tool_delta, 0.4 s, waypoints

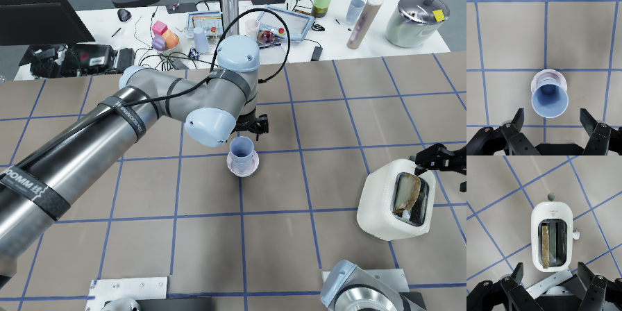R 446 501 156, 5 100 -2, 89 -5 -45, 87. L -4 581 319, 0 100 -1, 100 0 4, 88. Camera 799, -5 91 41, 100 5 0

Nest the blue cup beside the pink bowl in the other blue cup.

R500500500500500500501 L500500469500500500500
